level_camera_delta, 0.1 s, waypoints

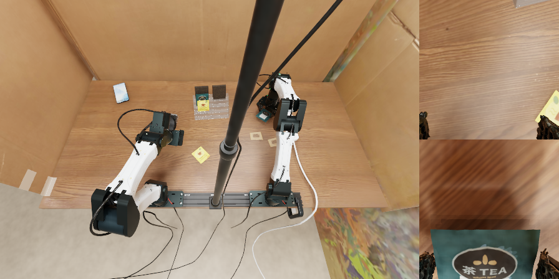R 335 867 654, 2 100 -5, 76 -5 -65, 68. L -164 747 434, 10 82 56, 98 0 -18, 76. Camera 899, 1 88 48, 100 -1 0

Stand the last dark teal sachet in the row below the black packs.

R499489504501499501494 L500500501500500500501
